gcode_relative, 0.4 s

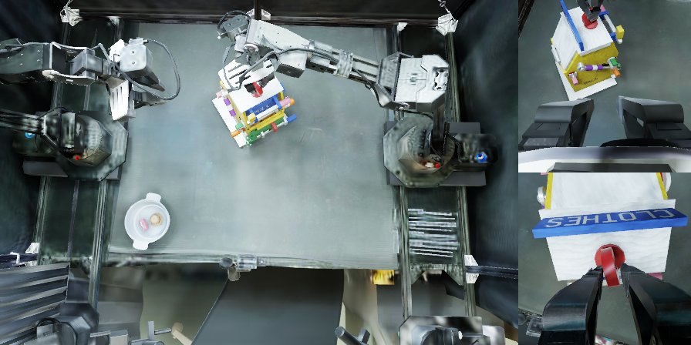R 93 -4 252, 3 -1 -100, 49 -87 2, 14. L 39 197 327, 8 -65 -76, -99 -13 1, 22. Camera -267 -11 1064, 19 0 -98, 2 -100 1

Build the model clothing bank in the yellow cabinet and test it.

T1 G91 G1 X-0.9 Y0.4 Z0.0 A1.6 B0.8 C-45.7 S13.2
T2 G91 G1 X0.0 Y0.0 Z0.0 A0.0 B0.0 C0.0 S21.9
